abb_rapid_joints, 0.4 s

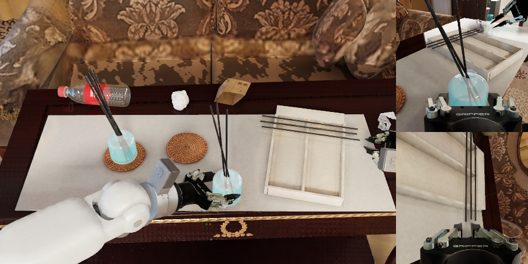R joints 17 29 -56 73 9 -8 -29, 749 -394 63, 78 15 -61, 62 -12 77, 15. L joints -16 -52 64 -88 -79 17 3, 643 -51 36, 51 -70 -49, -81 -59 0, 68. Camera 8 -3 886, 69 2 -72, 1 -100 -2
T_ROB_R: MoveAbsJ [16.6,29.3,-56.1,72.7,8.8,-7.8,-29.3], vmax, fine, tool0;
T_ROB_R: g_MoveTo 15.5;
T_ROB_L: MoveAbsJ [-16.1,-52.0,64.1,-88.0,-79.2,17.4,2.7], vmax, fine, tool0;
T_ROB_L: g_MoveTo 67.9;

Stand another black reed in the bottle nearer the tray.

T_ROB_R: MoveAbsJ [16.2,29.7,-55.8,71.5,9.6,-7.6,-29.1], vmax, fine, tool0;
T_ROB_R: g_MoveTo 15.6;
T_ROB_L: MoveAbsJ [-16.0,-52.0,64.2,-88.0,-79.2,17.5,2.6], vmax, fine, tool0;
T_ROB_L: g_MoveTo 57.9;
